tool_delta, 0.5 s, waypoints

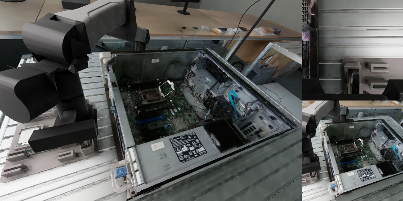R -140 365 178, 11 94 -31, -94 -1 -35, 36. Camera 410, 12 74 66, 99 -16 0

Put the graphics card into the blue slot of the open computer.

R501500497500501500464
